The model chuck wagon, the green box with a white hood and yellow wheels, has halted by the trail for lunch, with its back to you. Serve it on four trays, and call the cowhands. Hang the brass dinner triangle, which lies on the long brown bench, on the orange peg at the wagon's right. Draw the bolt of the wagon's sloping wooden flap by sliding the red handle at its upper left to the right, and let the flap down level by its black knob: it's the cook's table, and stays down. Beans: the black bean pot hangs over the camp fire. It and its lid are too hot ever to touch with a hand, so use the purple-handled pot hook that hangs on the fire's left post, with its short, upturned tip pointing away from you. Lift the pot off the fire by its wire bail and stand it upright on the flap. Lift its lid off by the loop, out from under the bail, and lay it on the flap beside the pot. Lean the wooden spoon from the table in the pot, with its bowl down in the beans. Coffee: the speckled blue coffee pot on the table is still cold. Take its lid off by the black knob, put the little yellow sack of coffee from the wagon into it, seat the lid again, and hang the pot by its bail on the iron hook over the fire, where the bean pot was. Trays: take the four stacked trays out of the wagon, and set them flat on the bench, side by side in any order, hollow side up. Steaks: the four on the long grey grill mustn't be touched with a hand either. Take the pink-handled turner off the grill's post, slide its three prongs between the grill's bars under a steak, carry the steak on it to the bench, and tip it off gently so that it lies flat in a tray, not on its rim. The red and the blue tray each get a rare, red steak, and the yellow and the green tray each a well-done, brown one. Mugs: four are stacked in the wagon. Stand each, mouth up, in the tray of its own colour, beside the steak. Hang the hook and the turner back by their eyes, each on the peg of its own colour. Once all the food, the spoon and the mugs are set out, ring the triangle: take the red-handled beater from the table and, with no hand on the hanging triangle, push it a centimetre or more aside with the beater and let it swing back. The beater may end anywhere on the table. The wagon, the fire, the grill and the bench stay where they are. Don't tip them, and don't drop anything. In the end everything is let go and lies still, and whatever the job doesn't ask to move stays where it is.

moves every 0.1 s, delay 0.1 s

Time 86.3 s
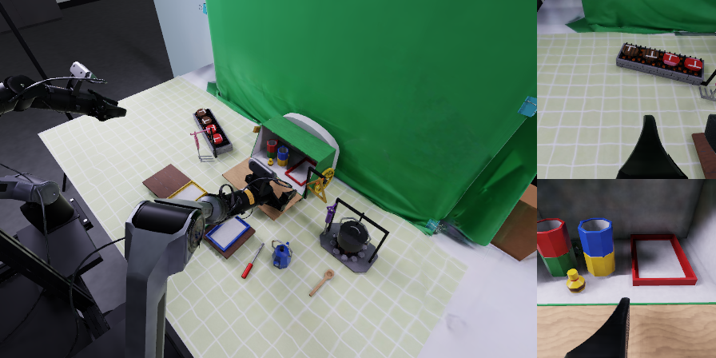C548 R509656390569535563567500426084 L390619429558558557570500429045

R505501510
R505501509
R503501508
R500500506
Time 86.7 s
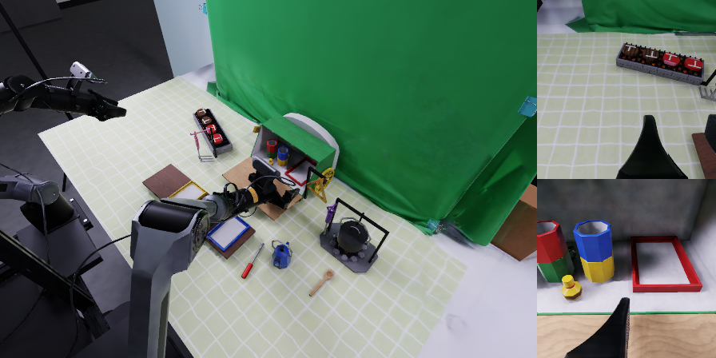C548 R512657392569535563567500426084 L390619429558558557570500429045

R499499505
R498499504
R498499504
R498499504
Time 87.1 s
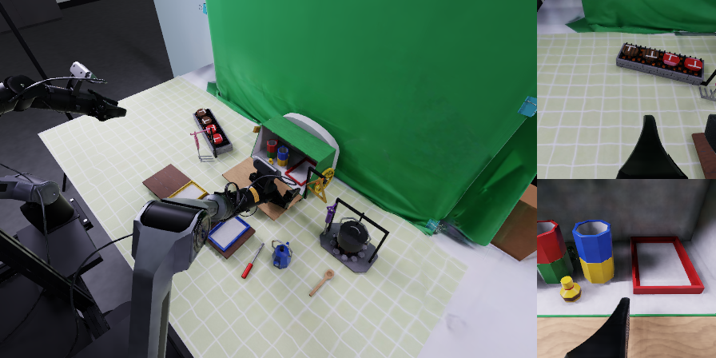C548 R512657392569535563568500426084 L390619429558558557570500429045

R499499503
hold
hold
hold
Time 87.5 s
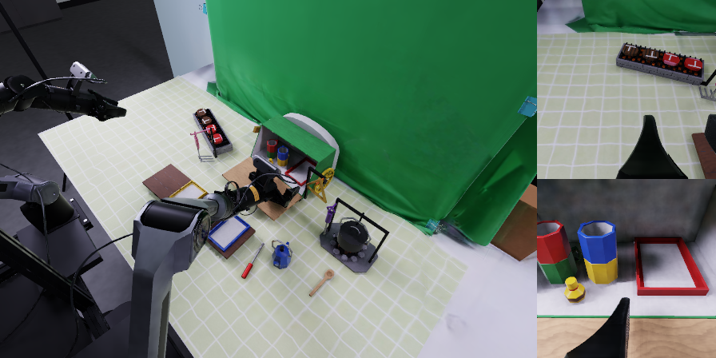C548 R511657393568536564568500427084 L390619429558558557570500429045

hold
R507503506
R514505512
R513505510
R512503509
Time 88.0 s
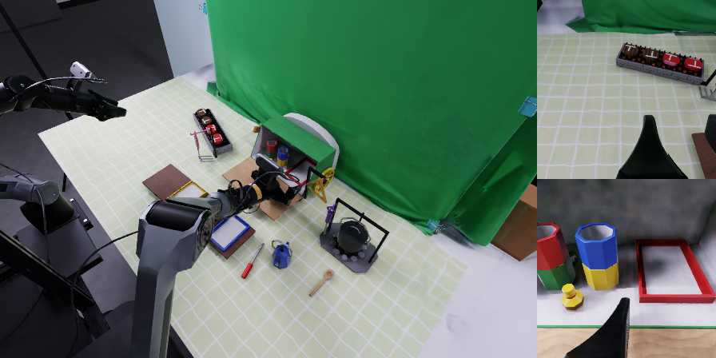C548 R514658396568536564568500427084 L390619429558558557570500429045

R510502509
R507501507
R507501506
R507501505
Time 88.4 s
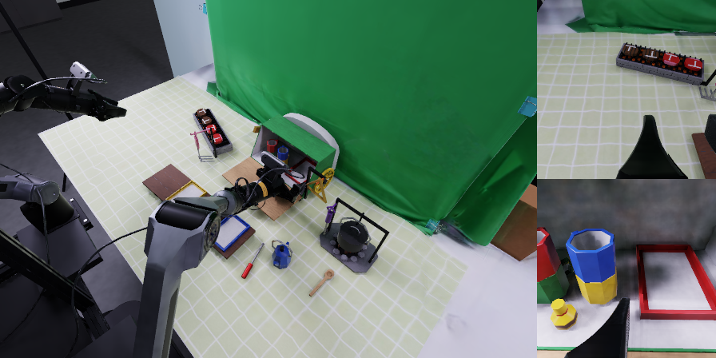C548 R517659399568536564569499428084 L390619429558558557570500429045

R508501506
R506500503
R503501501
hold
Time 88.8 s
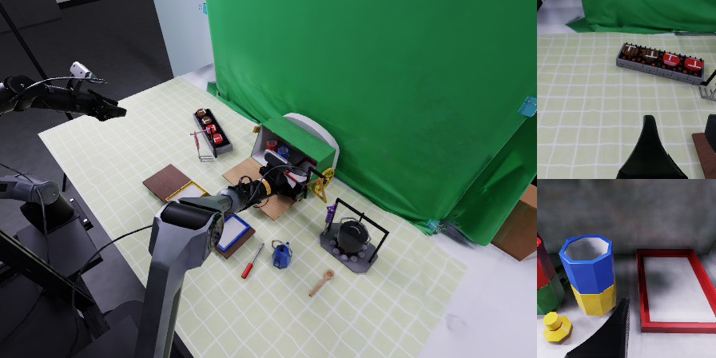C548 R519659400568536564569499428084 L390619429558558557570500429045

hold
R500500499501501501491
R500500499501501501491
R500500500501501500495
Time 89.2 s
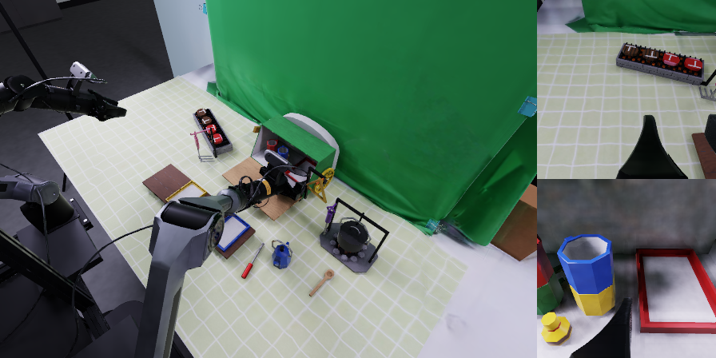C548 R519659400568536564569499427078 L390619429558558557570500429045

hold
hold
hold
R500498500501500500486
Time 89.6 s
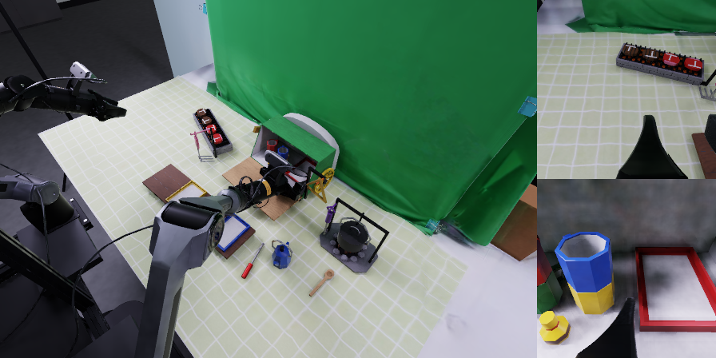C548 R519659400568536564569499427075 L390619429558558557570500429045

R500498500501500500486
R500499500500500500492
R500499500500500500492
R500499500500500500492
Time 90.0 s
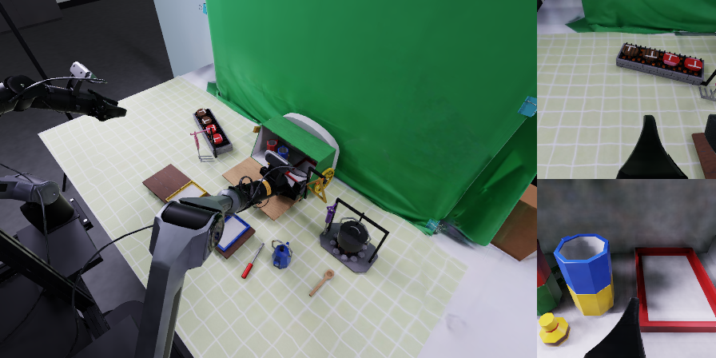C548 R519659400568536564568500427069 L390619429558558557570500429045

R500493500
R500488500
R499489500
R499490501
R499493501
R498495502
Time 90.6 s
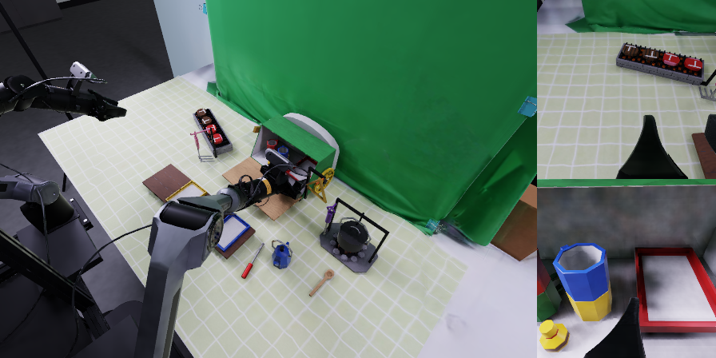C548 R520658400569536563567500426069 L390619429558558557570500429045

R498495502
R498495502
R499496501
R499497501
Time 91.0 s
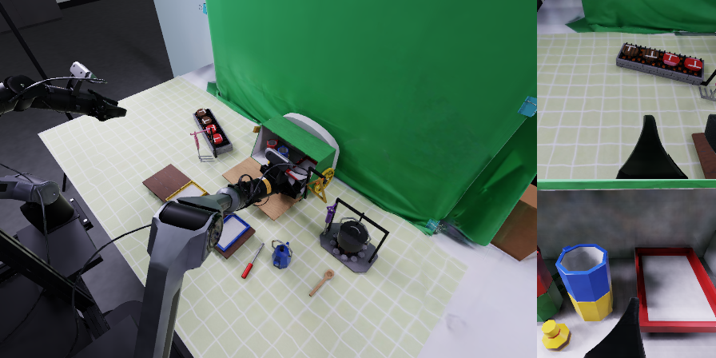C548 R519657400569536563568500426069 L390619429558558557570500429045

hold
hold
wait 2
R489499490
R478499480
